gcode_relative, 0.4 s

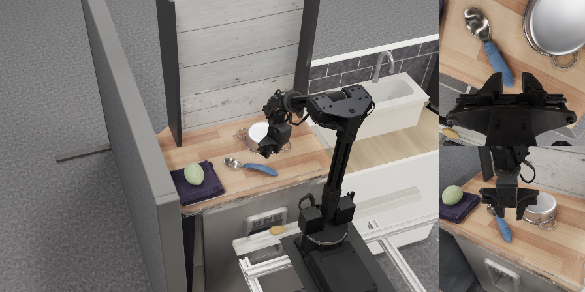R 253 10 64, 7 7 -100, 44 -90 -3, 29. Camera -561 416 978, 67 -23 -71, -33 -95 0

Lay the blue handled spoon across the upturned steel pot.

G91 G1 X-3.0 Y22.1 Z-7.9 A-3.2 B2.8 C18.9 S28.9
